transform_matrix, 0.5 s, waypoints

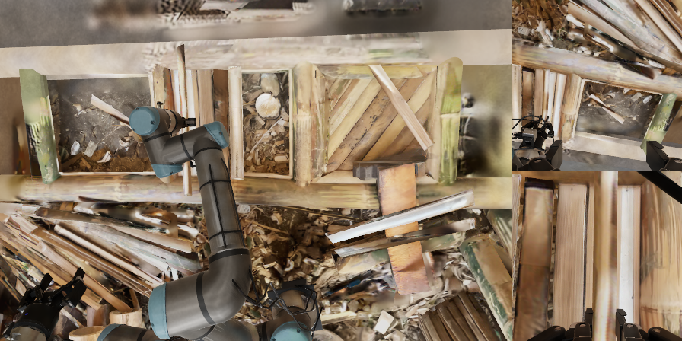R 705 21 192, 0 0 -100, 20 98 0, 25. L 372 272 596, 48 0 -87, 0 100 0, 87. Camera 586 -403 1446, -7 17 -98, -21 -97 -15
right matrix: -0.981 0.196 -0.002 0.705 0.196 0.981 0.002 0.021 0.002 0.002 -1.000 0.192; gripper: 0.025
left matrix: -0.875 0.002 0.484 0.372 0.001 1.000 -0.002 0.272 -0.484 -0.002 -0.875 0.596; gripper: 0.087

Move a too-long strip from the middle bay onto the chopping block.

right matrix: -0.981 0.195 0.001 0.705 0.195 0.981 0.003 0.022 -0.001 0.003 -1.000 0.201; gripper: 0.000
left matrix: -0.875 0.002 0.484 0.372 0.000 1.000 -0.002 0.272 -0.484 -0.002 -0.875 0.596; gripper: 0.088
